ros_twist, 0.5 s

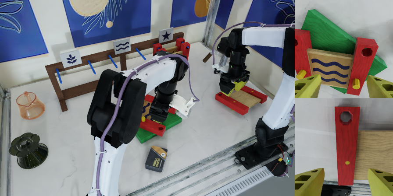R 245 -344 88, -19 -3 -98, 16 -99 0, 53. L 246 -4 109, 14 -1 -99, -69 72 -10, 57. Camera -200 257 693, 65 -29 -70, -41 -91 0

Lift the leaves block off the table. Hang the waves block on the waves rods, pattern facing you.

right_twist: {linear: {x: 0.000, y: 0.000, z: 0.000}, angular: {x: 0.00, y: 0.00, z: 0.00}}
right_gripper: {position: 0.054}
left_twist: {linear: {x: -0.014, y: 0.016, z: -0.003}, angular: {x: 0.13, y: -0.05, z: -0.10}}
left_gripper: {position: 0.057}
